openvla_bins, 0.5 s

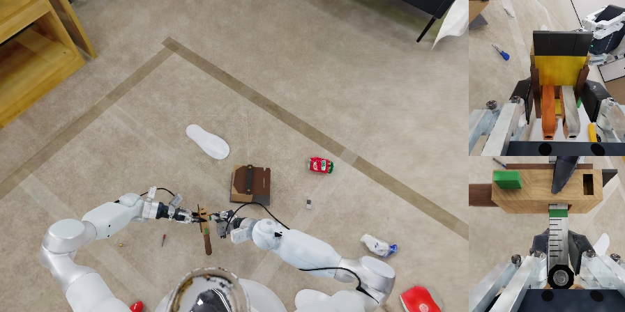R -82 249 1298, -66 -7 75, -12 -98 -19, 18. L -124 257 1291, 96 22 20, 17 14 -98, 44. Camera 1531, 2 -43 -90

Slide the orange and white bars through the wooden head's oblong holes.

125 129 127 128 128 128 0 127 128 128 128 128 128 0
